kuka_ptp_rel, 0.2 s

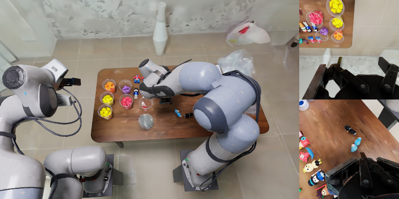R joints 26 5 5 -134 -17 109 -17, 352 -167 126, -27 -47 -84, -85 53 -2, 0. L joints 4 -62 7 -159 1 126 9, 353 362 394, 50 -2 -87, 0 100 -2, 88. Camera -117 -1 1090, 46 -3 -89, -6 -100 0

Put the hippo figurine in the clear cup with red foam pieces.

R: PTP_REL {A1 -0.09, A2 0.83, A3 -0.13, A4 0.67, A5 0.11, A6 -0.41, A7 0.29}
R: GRIP(40.0)
